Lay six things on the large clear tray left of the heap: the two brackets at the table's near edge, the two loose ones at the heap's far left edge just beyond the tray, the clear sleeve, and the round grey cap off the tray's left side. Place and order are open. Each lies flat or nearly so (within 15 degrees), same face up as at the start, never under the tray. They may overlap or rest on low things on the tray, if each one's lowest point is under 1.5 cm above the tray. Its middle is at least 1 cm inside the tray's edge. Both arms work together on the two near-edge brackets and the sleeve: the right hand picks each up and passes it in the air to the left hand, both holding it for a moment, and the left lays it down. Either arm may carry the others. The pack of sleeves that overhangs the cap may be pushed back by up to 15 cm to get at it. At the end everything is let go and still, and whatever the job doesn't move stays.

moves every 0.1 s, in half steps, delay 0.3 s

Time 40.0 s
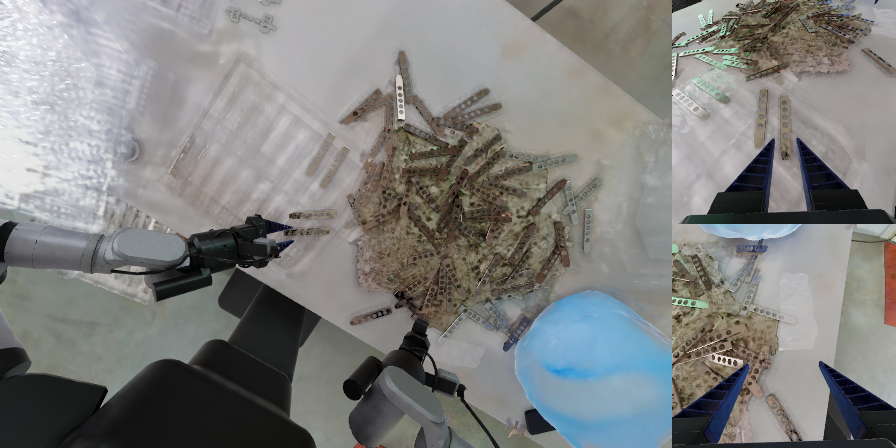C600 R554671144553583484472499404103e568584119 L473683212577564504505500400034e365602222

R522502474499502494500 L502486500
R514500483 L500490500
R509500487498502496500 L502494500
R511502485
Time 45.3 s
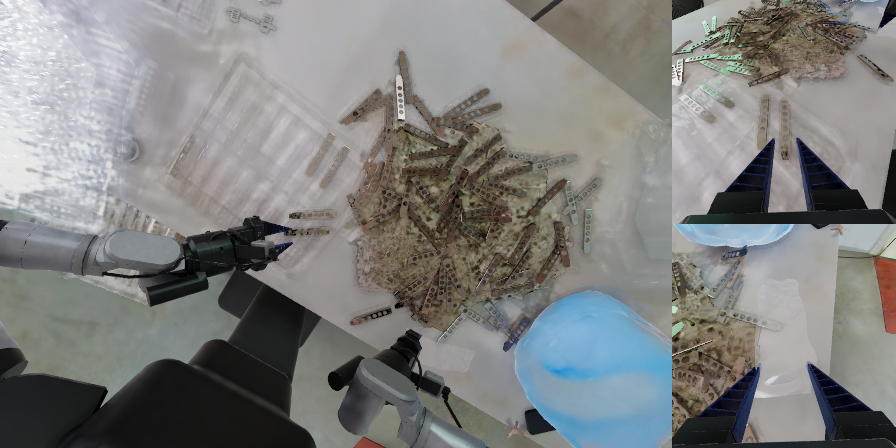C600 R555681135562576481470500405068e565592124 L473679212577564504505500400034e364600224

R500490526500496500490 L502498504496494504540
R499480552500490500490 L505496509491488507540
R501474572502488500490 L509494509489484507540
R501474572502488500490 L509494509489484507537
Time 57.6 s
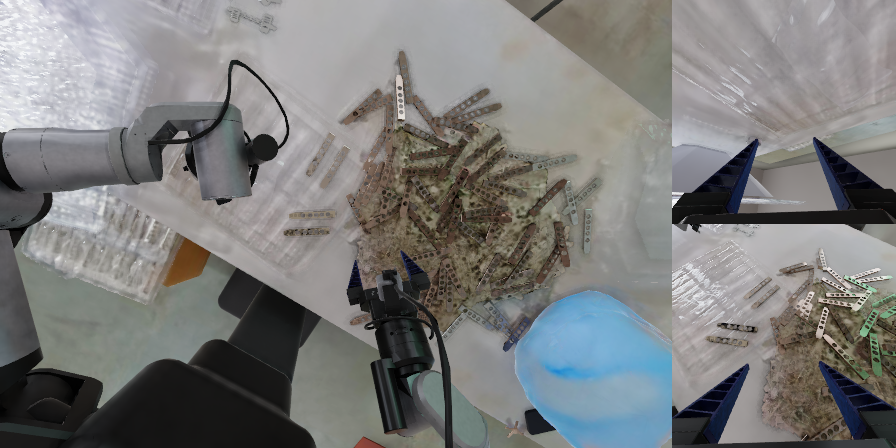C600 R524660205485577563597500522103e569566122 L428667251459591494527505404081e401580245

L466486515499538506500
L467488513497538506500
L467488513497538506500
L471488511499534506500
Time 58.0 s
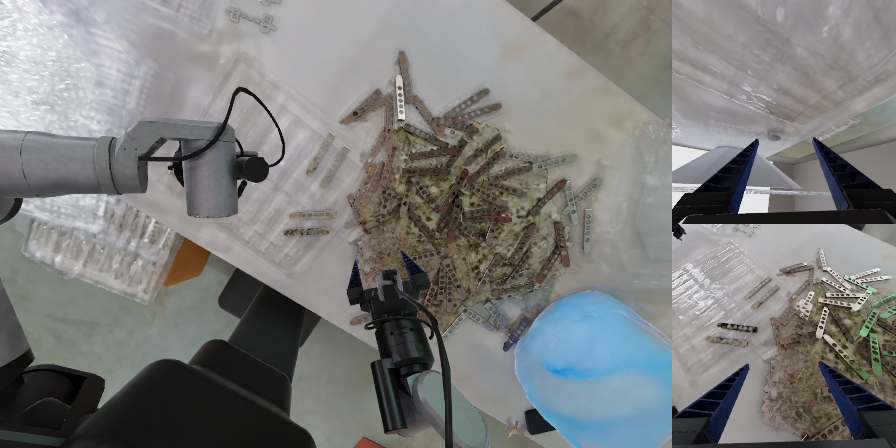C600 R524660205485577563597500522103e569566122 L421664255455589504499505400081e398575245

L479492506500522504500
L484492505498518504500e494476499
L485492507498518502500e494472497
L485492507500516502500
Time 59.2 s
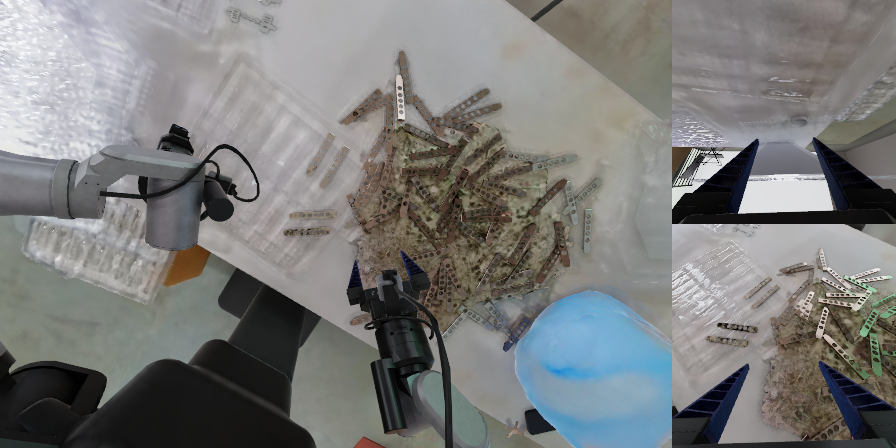C600 R524660205485577563597500522103e569566122 L409661260454586523456500410081e390567244

hold
hold
hold
hold
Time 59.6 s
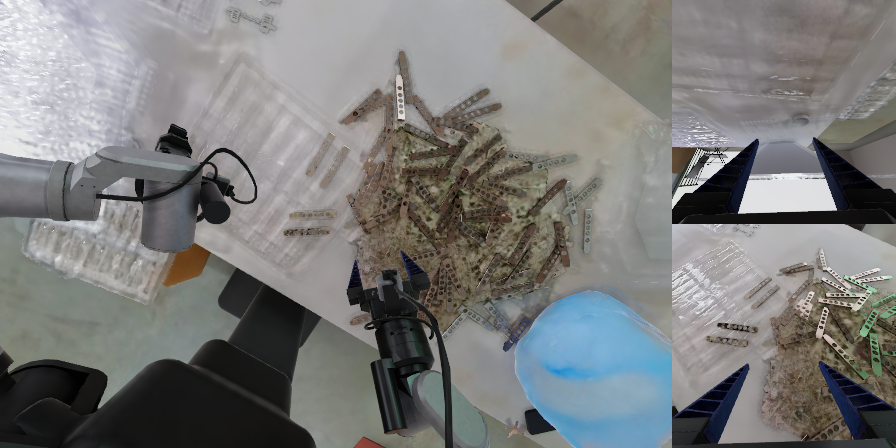C600 R524660205485577563597500522103e569566122 L409661260454586523454500411081e389566244

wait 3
L483500508
L468500517
L458502520
L456502520
L452500524
L454500524
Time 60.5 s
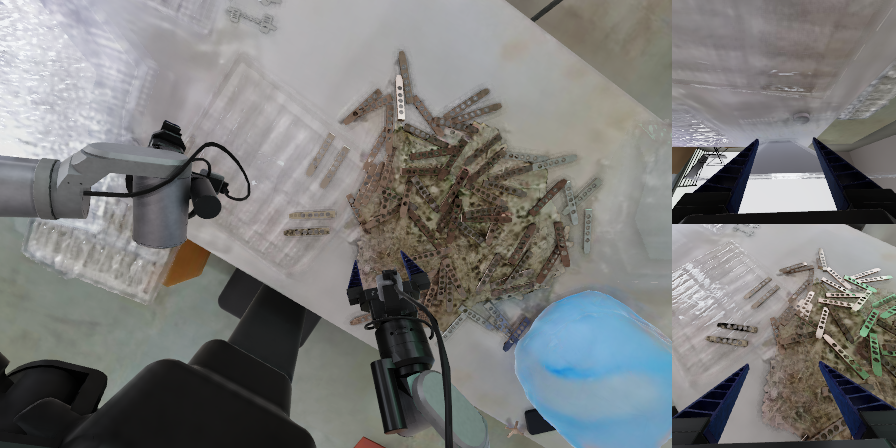C600 R524660205485577563597500522103e569566122 L406660262455586523454500411081e386565243

L454500524
L451498526
L453498526
L451498528
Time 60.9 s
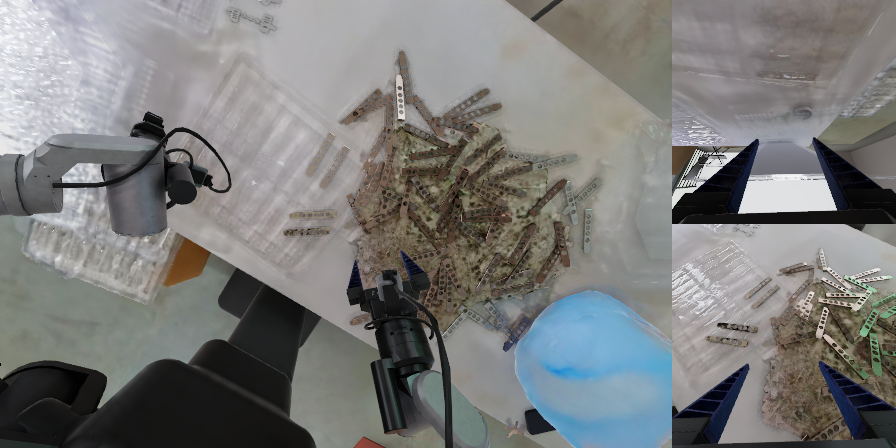C600 R524660205485577563597500522103e569566122 L398661266455586523454500411081e380563240

L456500524
L458500522
L487506507e492512497
L513510493e507520509
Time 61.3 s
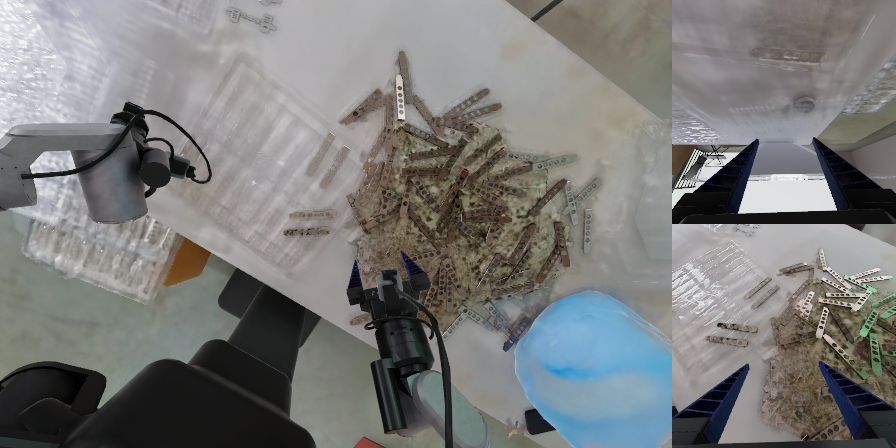C600 R524660205485577563597500522103e569566122 L389661270455586523454500411081e375561237

L518532480
L502550476
L485564470
L480564472
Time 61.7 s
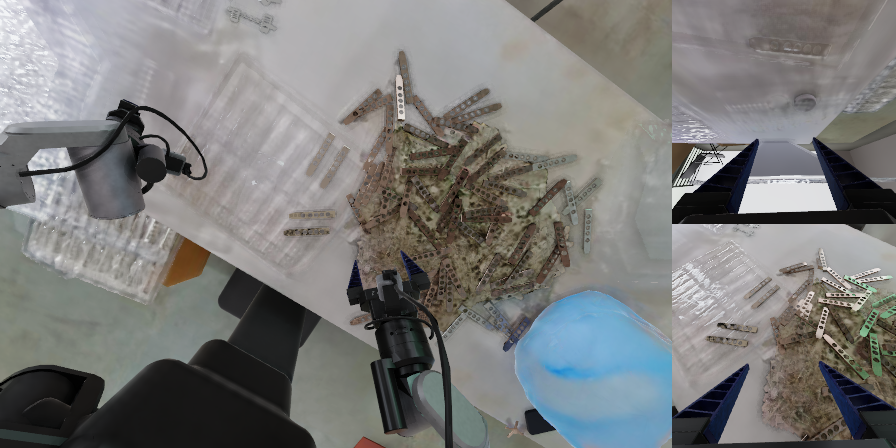C600 R524660205485577563597500522103e569566122 L388662270455586524455500411081e374563237

L484546478
L477534484
L473528487
L469526485
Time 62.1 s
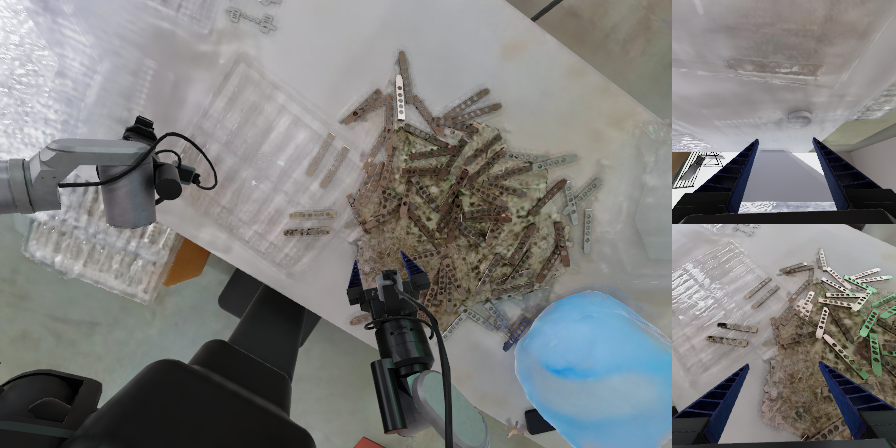C600 R524660205485577563597500522103e569566122 L386674265455586523454500411081e375569238

L477520490e483516490
L483516492e485516491
L484512495
L486508497
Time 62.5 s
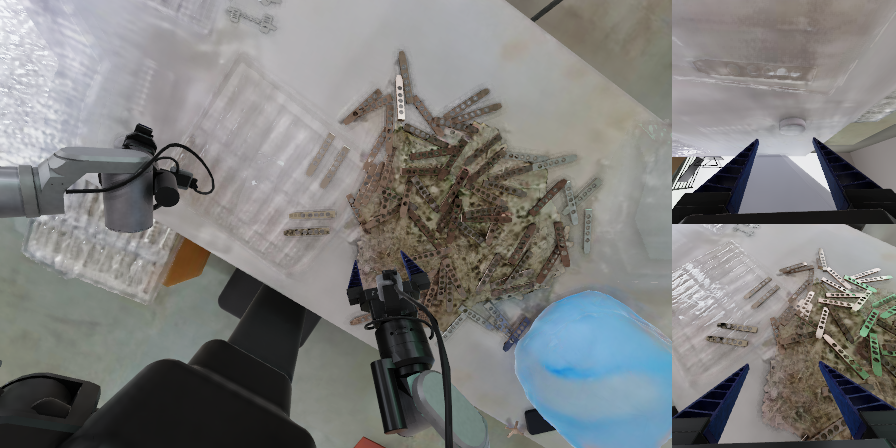C600 R524660205485577563597500522103e569566122 L382679262455586523454500411081e374571238

L486508497
L488508497
L488508495
L486508497
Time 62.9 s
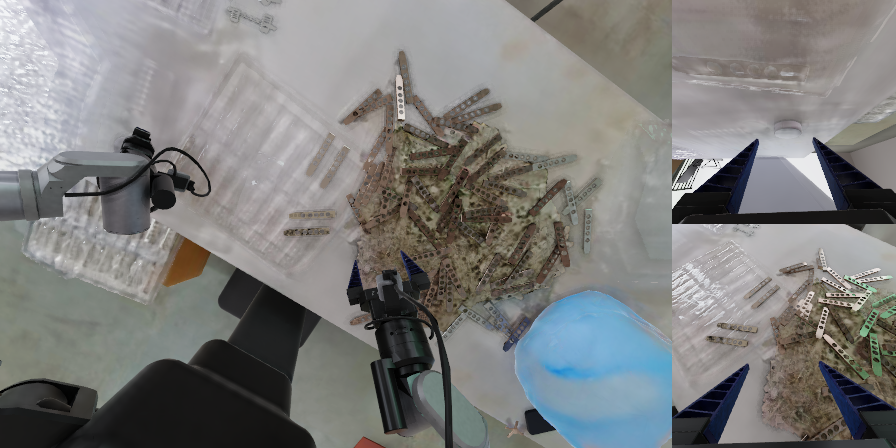C600 R524660205485577563597500522103e569566122 L379681261455586523454500411081e372573236

L490506497
L496502500
hold
hold
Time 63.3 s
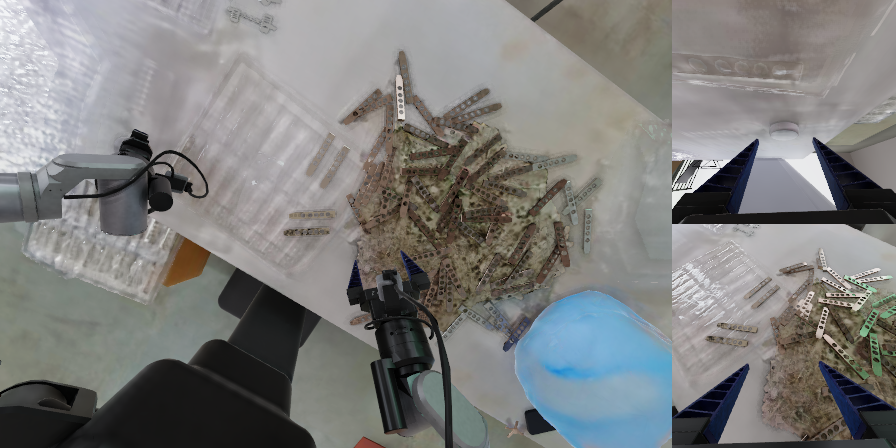C600 R524660205485577563597500522103e569566122 L377683260455586523454500411081e371573236

hold
L487514509
L474526518
L468528517
L472524516
L477520512
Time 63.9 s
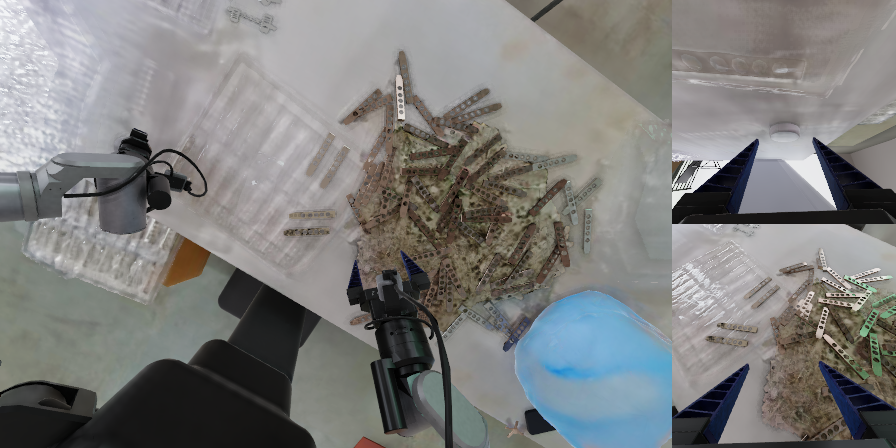C600 R524660205485577563597500522103e569566122 L376685262455586524454500411081e371573236

L479516510
L487510505500500502460
L496504500500500502460
L500502498500502500460e494506495
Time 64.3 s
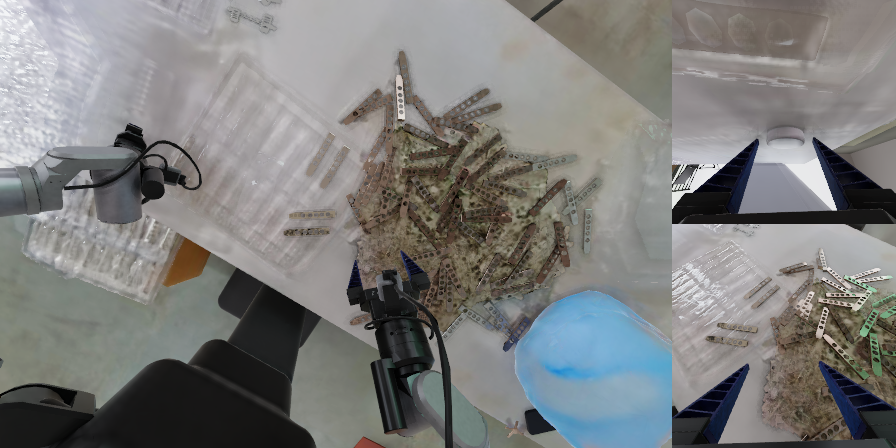C600 R524660205485577563597500522103e569566122 L370689265455586523455500411081e370575236

L498500500500500500460e492504495
L500500498500500500460
L500500498500500500460
L511486493
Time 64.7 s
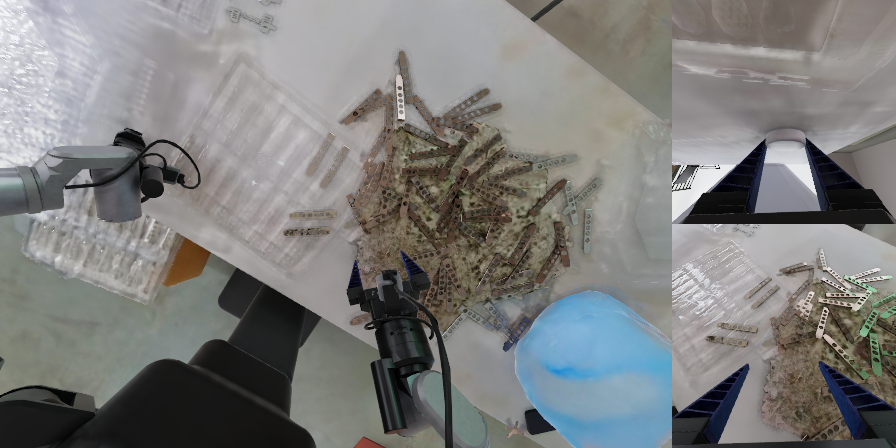C600 R524660205485577563597500522103e569566122 L369690265454586524454500411055e370576235

L521470490
L527466490
L525470492
L516484495
